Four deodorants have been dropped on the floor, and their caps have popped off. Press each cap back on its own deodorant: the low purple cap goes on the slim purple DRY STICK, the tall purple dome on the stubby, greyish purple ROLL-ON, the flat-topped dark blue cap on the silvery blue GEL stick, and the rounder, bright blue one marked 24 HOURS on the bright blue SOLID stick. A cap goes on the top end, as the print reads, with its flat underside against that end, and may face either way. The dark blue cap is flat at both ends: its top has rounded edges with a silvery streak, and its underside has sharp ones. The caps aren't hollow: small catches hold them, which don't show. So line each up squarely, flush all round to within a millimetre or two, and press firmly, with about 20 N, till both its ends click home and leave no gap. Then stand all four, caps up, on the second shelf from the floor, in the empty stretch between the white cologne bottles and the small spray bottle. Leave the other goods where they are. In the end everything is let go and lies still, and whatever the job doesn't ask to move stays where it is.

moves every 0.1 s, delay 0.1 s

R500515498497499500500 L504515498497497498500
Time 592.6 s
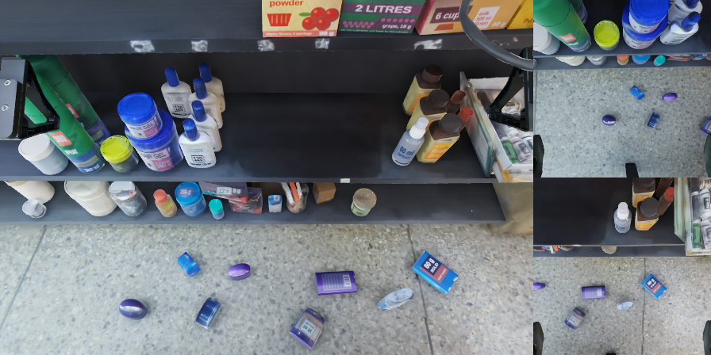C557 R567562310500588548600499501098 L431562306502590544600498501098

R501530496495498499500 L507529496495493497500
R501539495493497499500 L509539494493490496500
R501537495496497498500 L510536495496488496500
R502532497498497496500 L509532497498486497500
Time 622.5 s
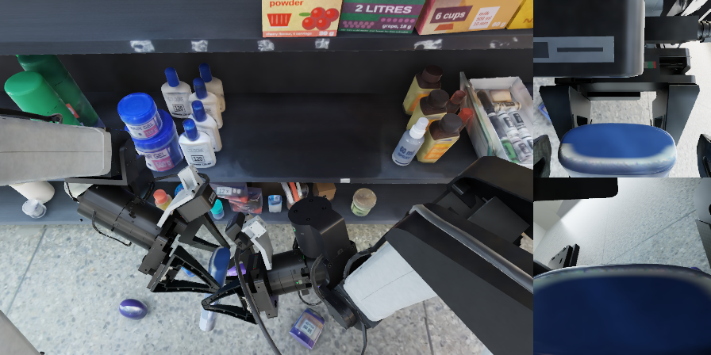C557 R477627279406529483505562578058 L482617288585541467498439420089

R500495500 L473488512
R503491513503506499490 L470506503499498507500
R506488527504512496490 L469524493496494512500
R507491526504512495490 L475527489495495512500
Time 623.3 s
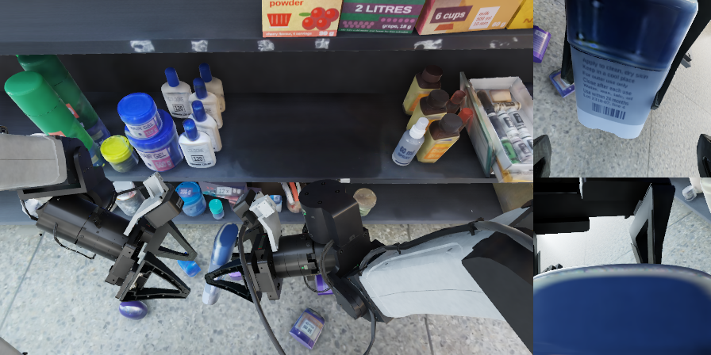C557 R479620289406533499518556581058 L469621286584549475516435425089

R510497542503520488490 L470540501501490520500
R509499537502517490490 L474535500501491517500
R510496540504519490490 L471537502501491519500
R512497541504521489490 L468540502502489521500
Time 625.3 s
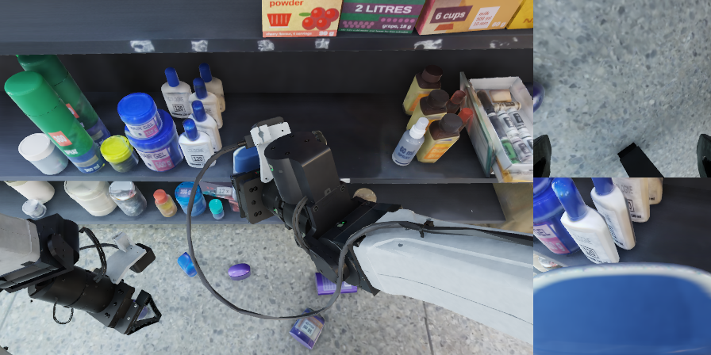C557 R490613326453555570587515547058 L439663281538592498585464462089

R516499527506524492490 L459537517500485523500
R513502523504521493490 L464532514500488519500
R511503528504520493490 L462533516500487521496
R510504533504519494490 L457534523502486524500
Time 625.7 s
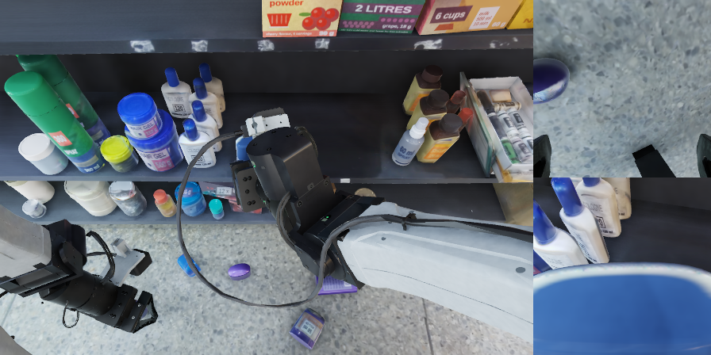C557 R492612331467553578594507535058 L433671281527596496593473474088

R508504529504516495490 L461529522503488521500
R507506534503514496490 L465534519503490519500
R506508540503512497490 L468539518503491518500
R504507539503511498490 L471537517503493516500
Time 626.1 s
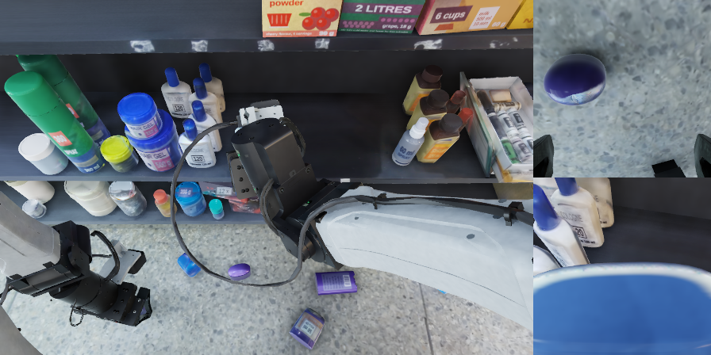C557 R492613338475553581596503527058 L427679283515599496598485484086

R505508542503509498490 L476525515504496514500
R503508545503508498490 L479512516505498512500
R500506543503507499490 L481507515505499510500
R499508539503505499490 L483507512503499509500
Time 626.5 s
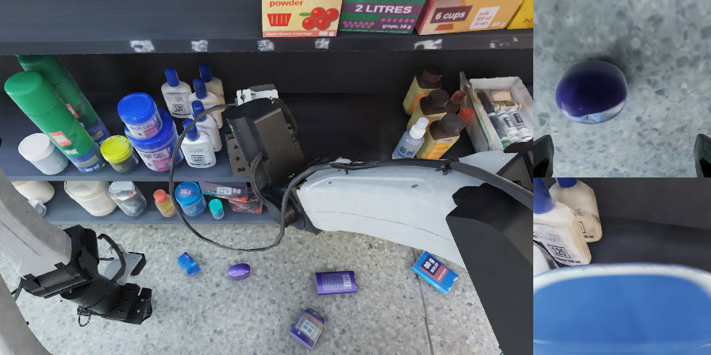C557 R491616349480553582597502522058 L425685284510599497599490488086

R499511532502504499490 L484507510503499508500
R499516524502503499490 L485507510503499508500
R500518517502503499490 L488506507502499506500
R501519512502503500490 L491504504501499505500
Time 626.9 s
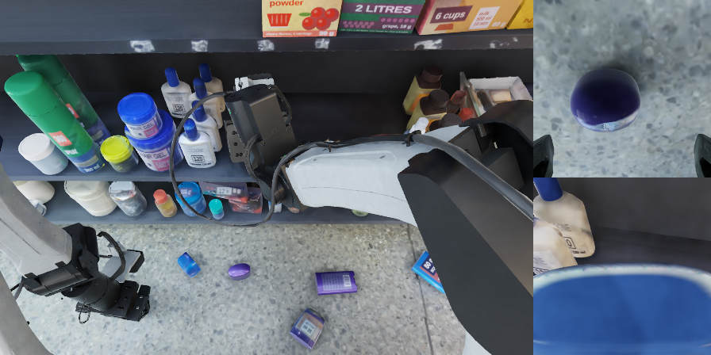C557 R490618356481553583598501521058 L423686286506600498599494488086

R501517511503503500490 L494502503501500503500
R502517511503504500490 L497501502
R503514510503504500490
R503514509503504500490
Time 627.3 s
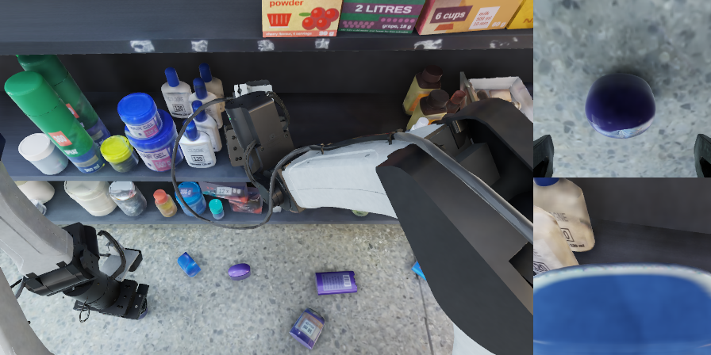C557 R490622357481553582598501522058 L421686287502600499599498489086

R504515508503504500490
R504517508502504500490
R505520507501504499490
R506521506501504499490
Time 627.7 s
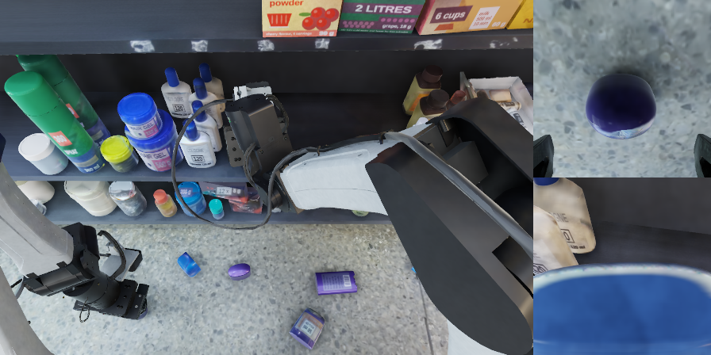C557 R489623358480552583598502522058 L421687287502600499599498489086

R506518506501504499490
R506515505502504499490
R506513505501504499490
R506513505501504499490
